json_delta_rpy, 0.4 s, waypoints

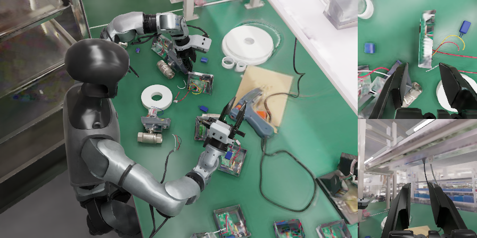R 375 -81 264, 60 54 59, 69 -73 -4, 23. L 347 234 106, 28 -17 -95, -53 -85 0, 43. Camera 74 -572 972, 15 56 -82, 96 -27 0

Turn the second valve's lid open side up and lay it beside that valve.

{"right": {"position": {"x": 0.1, "y": 0.1, "z": 0.0}, "rotation": {"roll": 0.0, "pitch": 0.1, "yaw": -0.1}}, "left": {"position": {"x": 12.0, "y": -12.3, "z": -39.0}, "rotation": {"roll": -0.1, "pitch": 0.0, "yaw": -0.4}, "grip": 0.51}}
